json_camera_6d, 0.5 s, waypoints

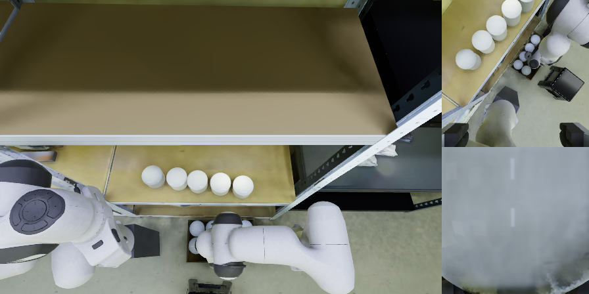R 8 586 1391, 39 36 85, -4 -91 40, 78. L -279 208 615, 1 39 92, 58 75 -33, 78. Camera 1092, 1 -41 -91
{"right": {"position": [0.008, 0.586, 1.391], "rotation": [-0.918, 0.192, 0.347, -0.038, -0.914, 0.405], "gripper": 0.078}, "left": {"position": [-0.279, 0.208, 0.615], "rotation": [0.817, -0.533, 0.218, 0.576, 0.749, -0.326], "gripper": 0.078}}

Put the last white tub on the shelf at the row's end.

{"right": {"position": [0.013, 0.587, 1.388], "rotation": [-0.918, 0.192, 0.348, -0.038, -0.913, 0.405], "gripper": 0.077}, "left": {"position": [-0.279, 0.208, 0.615], "rotation": [0.814, -0.537, 0.222, 0.581, 0.744, -0.330], "gripper": 0.078}}
